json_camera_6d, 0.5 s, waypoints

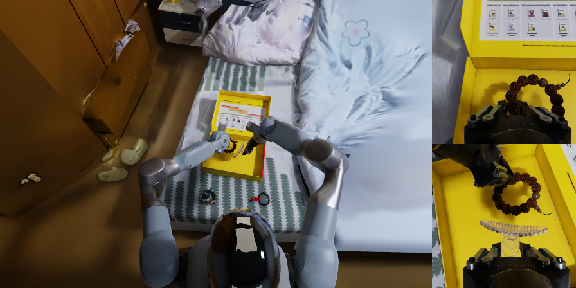R 161 45 1331, -29 42 86, 44 -74 51, 31. L 38 3 1387, 7 7 99, 98 16 -9, 19. Camera 1267, -2 -50 -87
{"right": {"position": [0.161, 0.045, 1.331], "rotation": [-0.851, -0.524, -0.035, 0.435, -0.740, 0.512], "gripper": 0.031}, "left": {"position": [0.038, 0.003, 1.387], "rotation": [0.163, -0.985, 0.059, 0.984, 0.158, -0.085], "gripper": 0.019}}

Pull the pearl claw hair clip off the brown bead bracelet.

{"right": {"position": [0.169, 0.052, 1.364], "rotation": [-0.839, -0.543, -0.019, 0.458, -0.726, 0.512], "gripper": 0.000}, "left": {"position": [0.041, -0.001, 1.428], "rotation": [0.186, -0.981, 0.059, 0.980, 0.181, -0.084], "gripper": 0.000}}
